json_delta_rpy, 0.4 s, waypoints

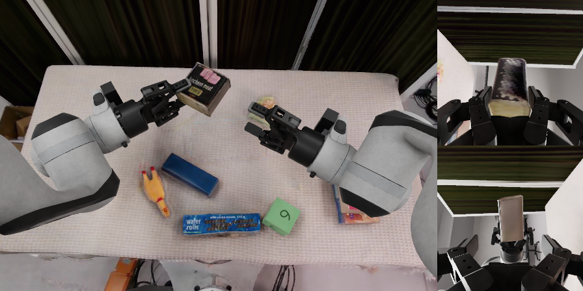R 478 -62 282, 47 88 -2, -2 -1 -100, 85. L 536 86 274, 56 -83 0, 2 1 100, 50. Camera 181 -4 868, 36 1 -93, 6 -100 1

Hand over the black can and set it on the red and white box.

{"right": {"position": {"x": 1.6, "y": 11.8, "z": -1.3}, "rotation": {"roll": 0.7, "pitch": -0.4, "yaw": 0.1}}, "left": {"position": {"x": -12.9, "y": -10.6, "z": 5.6}, "rotation": {"roll": 0.5, "pitch": -0.6, "yaw": 0.1}, "grip": 0.12}}
